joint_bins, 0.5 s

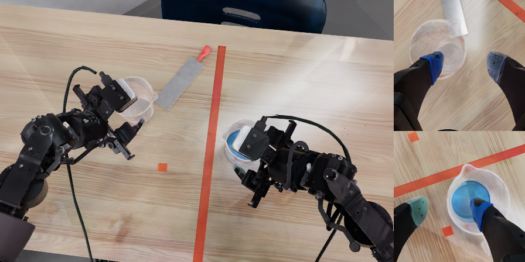R joints 29 41 -52 86 32 30 -22, 310 -56 120, 30 58 -76, 93 -35 10, 46. L joints -24 -37 25 78 -27 -32 32, 367 169 129, 56 -41 -72, -68 -72 -12, 48. Camera 141 9 763, 30 4 -95, 13 -99 0

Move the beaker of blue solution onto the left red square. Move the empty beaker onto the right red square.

132 130 119 128 132 123 131 124 102 128 155 104 120 127 127 123
